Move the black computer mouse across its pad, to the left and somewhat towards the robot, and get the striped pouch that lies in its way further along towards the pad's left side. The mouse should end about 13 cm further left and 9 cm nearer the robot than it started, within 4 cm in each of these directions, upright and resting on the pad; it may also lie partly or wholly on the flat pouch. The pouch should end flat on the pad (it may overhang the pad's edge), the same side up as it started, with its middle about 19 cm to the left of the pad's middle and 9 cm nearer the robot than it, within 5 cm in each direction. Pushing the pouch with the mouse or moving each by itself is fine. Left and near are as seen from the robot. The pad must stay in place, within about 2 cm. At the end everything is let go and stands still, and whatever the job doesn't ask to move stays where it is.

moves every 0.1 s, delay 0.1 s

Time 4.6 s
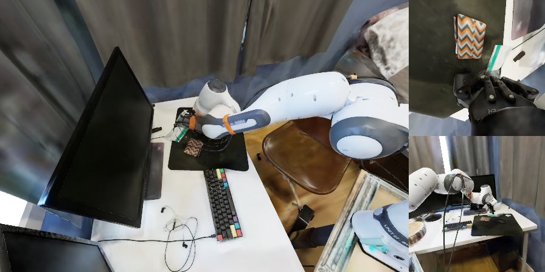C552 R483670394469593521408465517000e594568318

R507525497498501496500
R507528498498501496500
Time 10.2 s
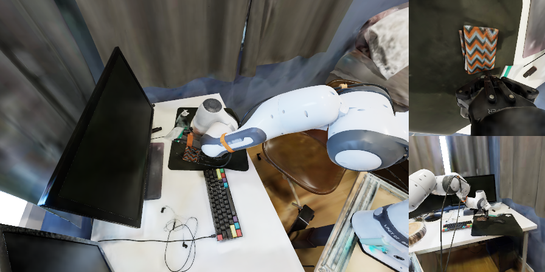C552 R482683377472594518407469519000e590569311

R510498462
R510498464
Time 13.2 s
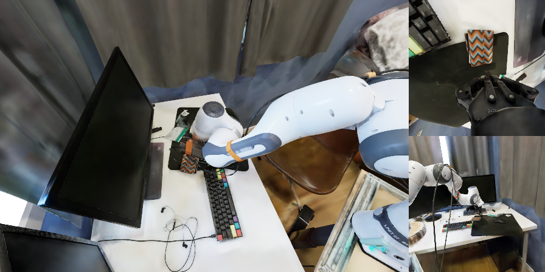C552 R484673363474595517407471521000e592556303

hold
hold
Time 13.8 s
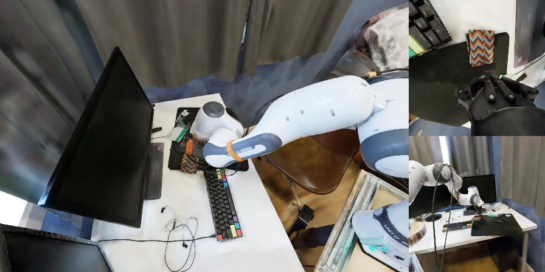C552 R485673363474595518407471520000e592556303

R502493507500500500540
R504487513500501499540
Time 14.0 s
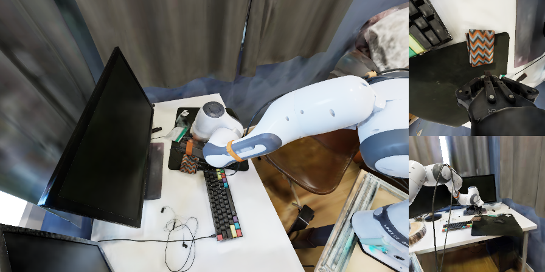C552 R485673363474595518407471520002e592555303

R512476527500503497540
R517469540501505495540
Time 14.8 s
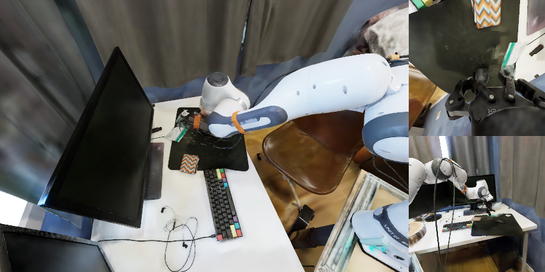C552 R503661392491597522407484534073e597553309

R505522549502504495510
R498524538501503497500
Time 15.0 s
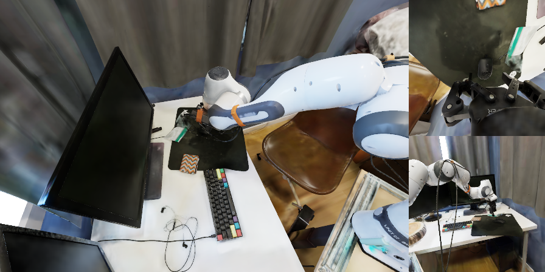C552 R507663400495597523408487537083e596556312

R492522524
R489519514
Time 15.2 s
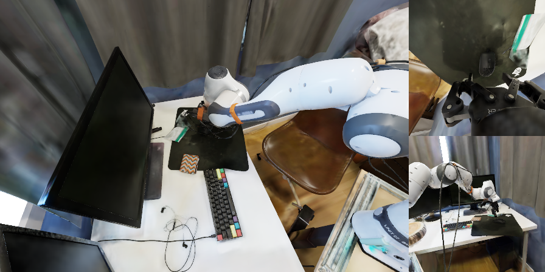C552 R508665403497597523408488538083e596560314

R488514509
R488510506
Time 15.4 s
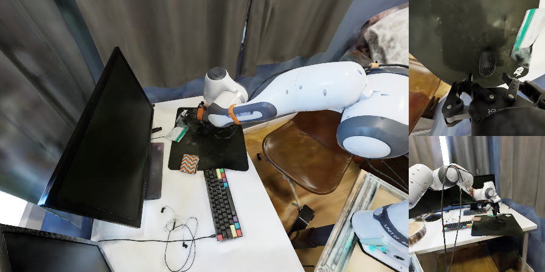C552 R508667404497597523408488538083e595562315

R489507505
R490506505
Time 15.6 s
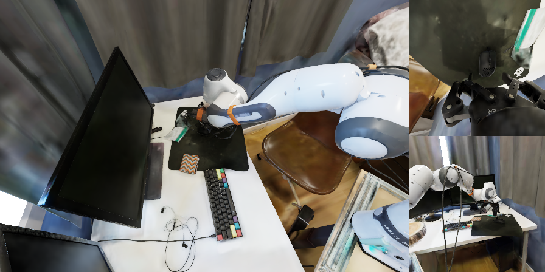C552 R507667404497597523408488538083e595562315

R491506505
R491507505
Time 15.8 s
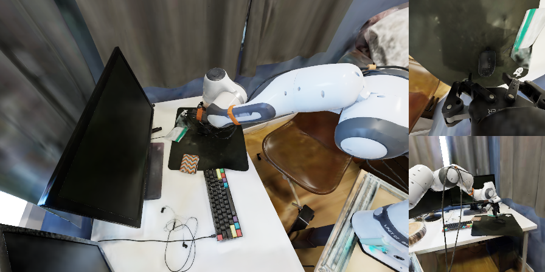C552 R507667404497597523408488538083e595563315

R492507505
R492507505
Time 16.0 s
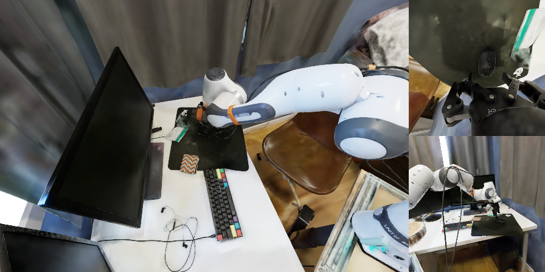C552 R507668404497597523408488538083e595563315

R492505505
R492503505
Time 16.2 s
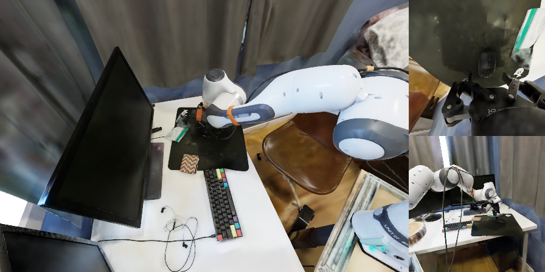C552 R507668404497597523408489538083e595564315

R493503504
R493503504
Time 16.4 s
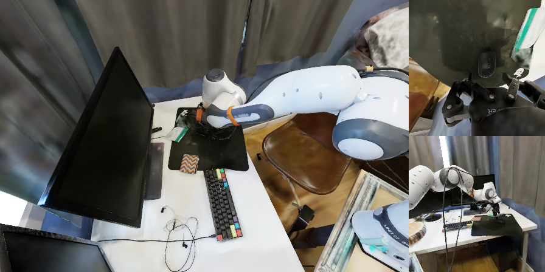C552 R507668405497597523408488538083e595564316

R493503504
R493503504
R493503504
R493503504
R493503504
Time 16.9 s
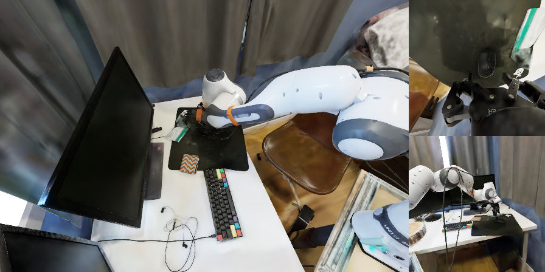C552 R507668405497597523408488538083e594564316

R494503503
R495503502
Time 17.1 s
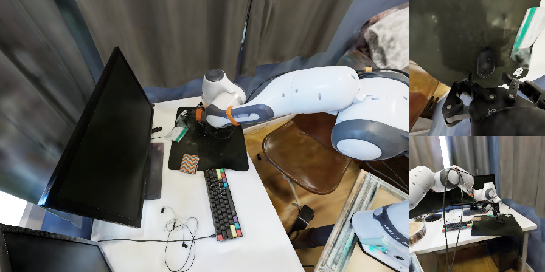C552 R506668406497597524408488538083e594565316

R496502500
R497501499
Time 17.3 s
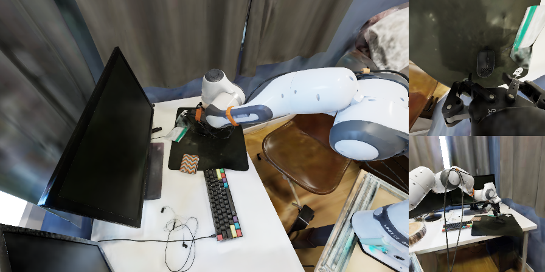C552 R506669406497597524408488538083e594566316

R498500498
R498499498
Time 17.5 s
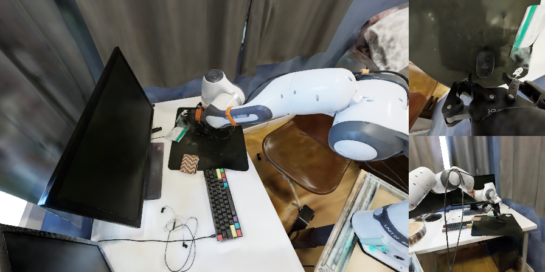C552 R506669406497597524408488538083e594566316

R498500498
R498500498
R499500498
R499500497
R499500497
R499500497
R498504498500500500500
R497508498
R496518501502500500500
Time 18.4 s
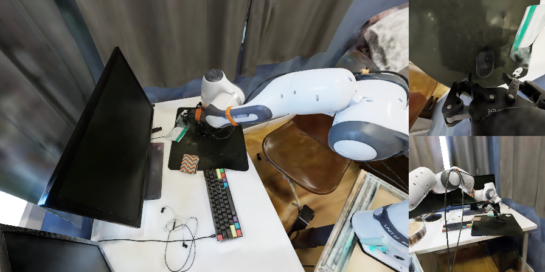C552 R505669406497597524408488538083e594567316

R495526503503500499500
R495529506503500499500
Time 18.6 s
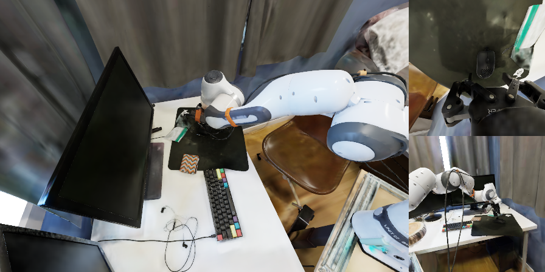C552 R506672406498597524408489538083e593568317

R494529508503500500500
R494525511504500501500
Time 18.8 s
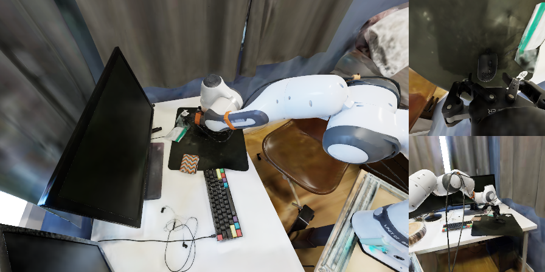C552 R505677406499597524408490538083e593572317

R495521513504500501500
R495515512503499501500
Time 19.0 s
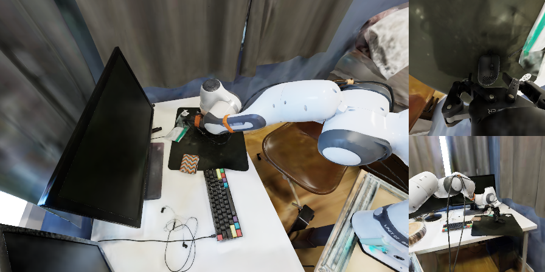C552 R505681406499597524408490538083e592575318

R495510511503499501500
R495505509503499501500
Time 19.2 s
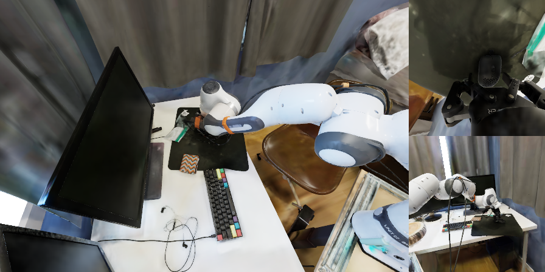C552 R505683407499597524408489538083e592577319

R496502506503499501500
R496500505
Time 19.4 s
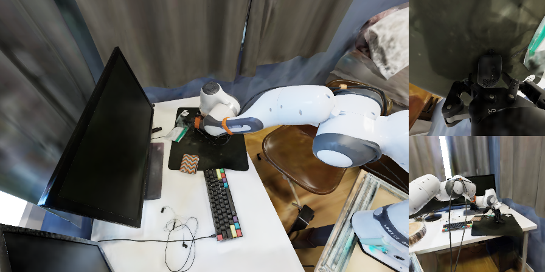C552 R505683408499597525408489538083e592578319

R497499504
R497499504
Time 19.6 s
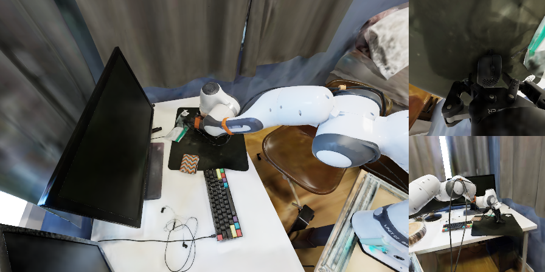C552 R505683408499597525408489538083e592579319

R498499504
R498499504
R498500504
R498500504
R499500504
R499500504
R499499504
R499499504
R499499504
R499499504502500501460
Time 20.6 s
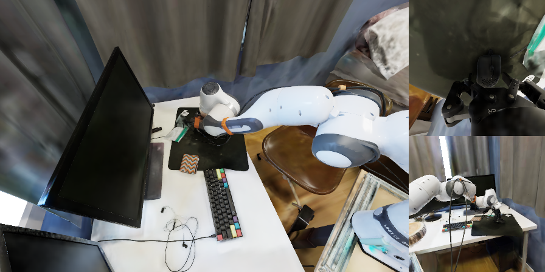C552 R504683408499597525408489538083e592579319

R499499504502500501460
R499500504502500501460
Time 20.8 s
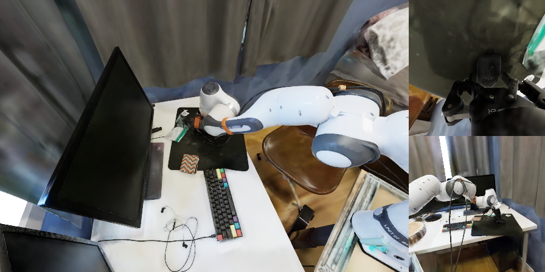C552 R504683408498597525408489538070e592579319

R499500503502500500460
R499500503502500500460
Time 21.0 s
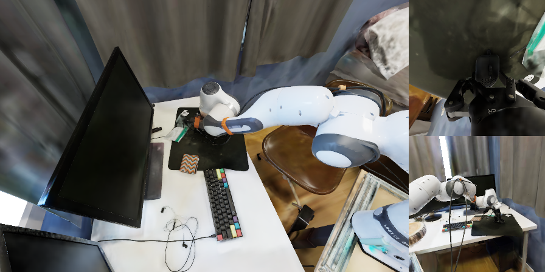C552 R504683408498597525408488538068e592579319

R499500503502500500460
R500500503502499500460
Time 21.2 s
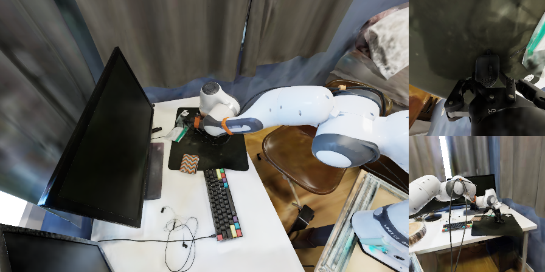C552 R504683408498597525408488538068e592579319

R500500503
R499500502
R499500502
R499500502
R499493502
R499485502
R499478498501502500490
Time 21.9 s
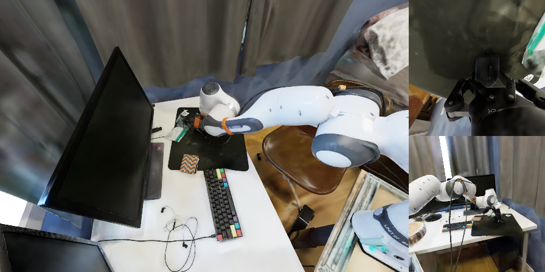C552 R504683409498597526408488537068e592579319

R500472493501504500490
R500476481500509500490
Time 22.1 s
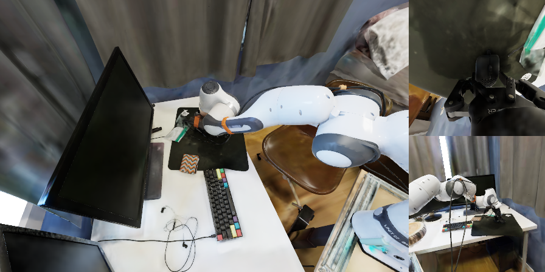C552 R503680409497596527409487538068e592578319

R501482469500513499490
R502489455499518498490
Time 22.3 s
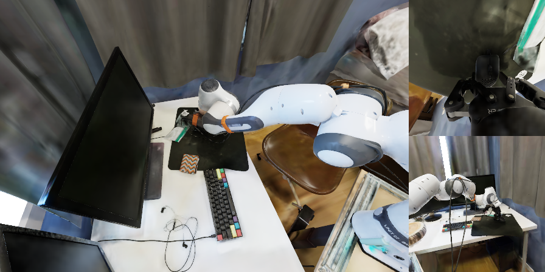C552 R501678408497596528411485543068e591577317

R504493445499521497490
R505493440499524497490
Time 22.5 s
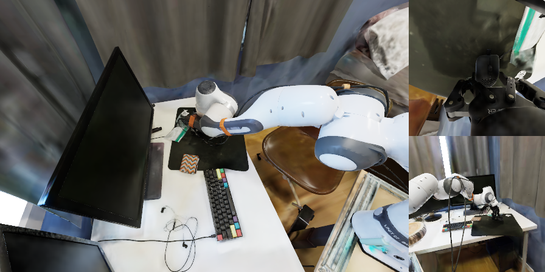C552 R499678401500596528415485551068e590575314

R506492439498526498490
R507491442498525498490
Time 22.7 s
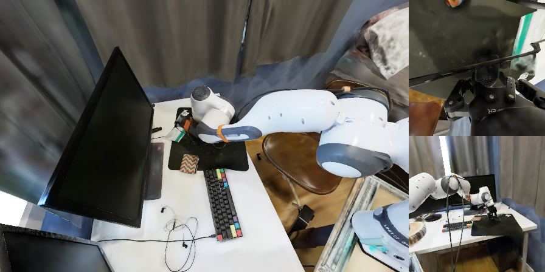C552 R498678393504596528422485560068e588574309

R508491446498525498490
R510492454498521499490
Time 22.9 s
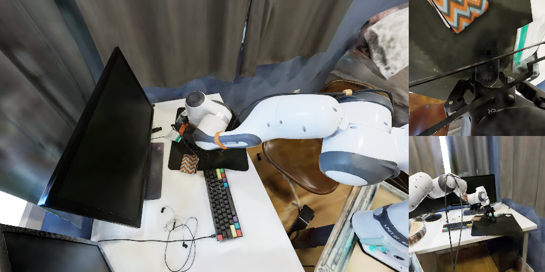C552 R497678385507596528429486569068e586573305

R510492461497518499490
R511494472497513499490
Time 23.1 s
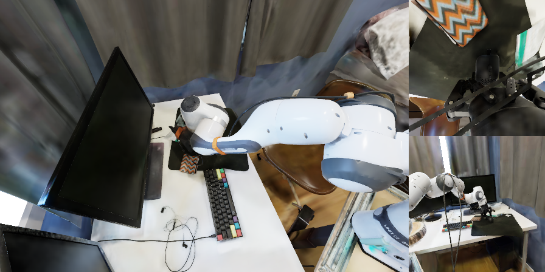C552 R496677380510596528436485575068e585572302

R512495481497509499490
R512499488497506500490
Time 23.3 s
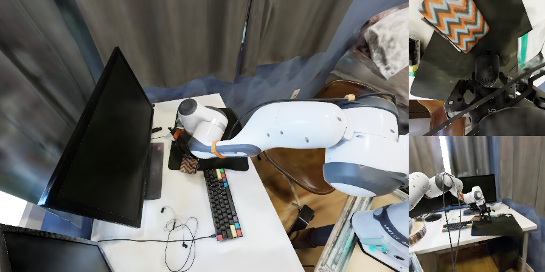C552 R496678377511596527439485578068e585572300

R512503491497504500490
R511506492497503500490
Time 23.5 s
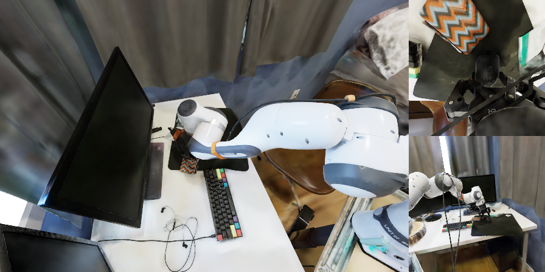C552 R497678377512596527440485579068e585572300

R509509492497502500490
R507510493497502500490
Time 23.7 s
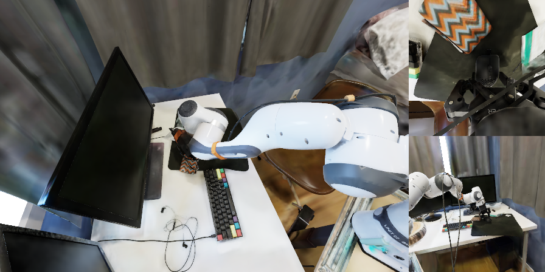C552 R498679377513596526441486579068e585572300

R505512493
R503511494
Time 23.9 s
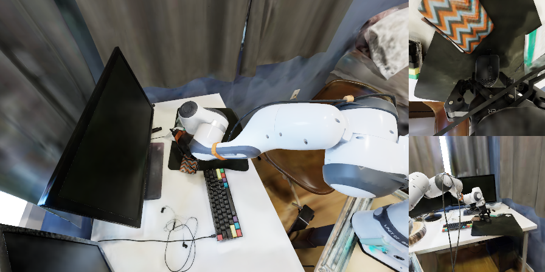C552 R499681377513596526441487580068e585572300

R502509494
R500505495
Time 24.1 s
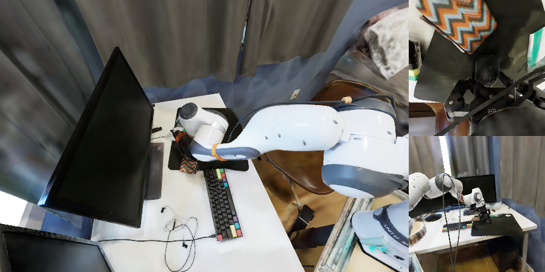C552 R499683376514596525441487580068e584573300

R499502495
R499501495
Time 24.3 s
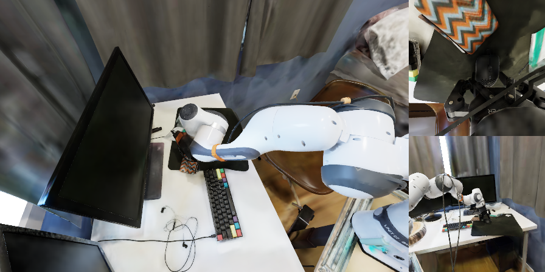C552 R499683376514596525441487580068e584573300

R499501495
R499501495
R499501495
R499501495
R499501496
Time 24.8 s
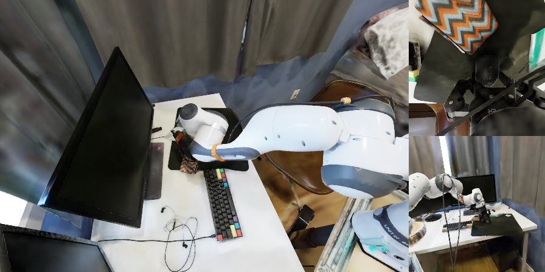C552 R499683376513596525442488580068e584573300

R501501497
R502500498
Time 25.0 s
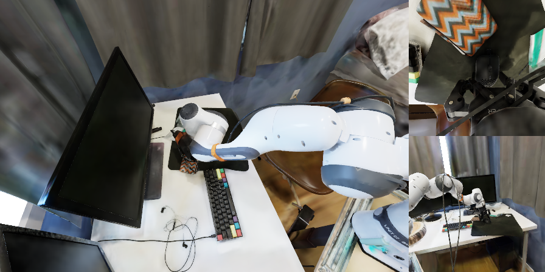C552 R499683376513596524442488581068e584573300

R502500498
R502500498
